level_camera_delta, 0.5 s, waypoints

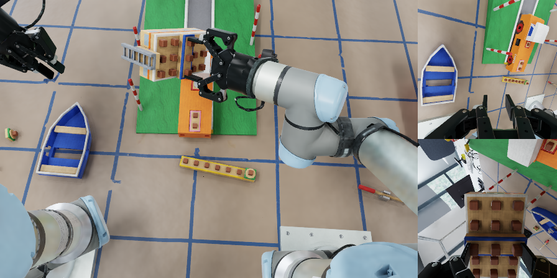R -35 558 427, -82 27 50, -12 77 -63, 77. L -337 588 414, 49 86 -11, 87 -48 11, 33. Camera 900, 1 92 39, 100 -1 0

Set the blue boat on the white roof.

R508504496496492491461 L475530490503505511499
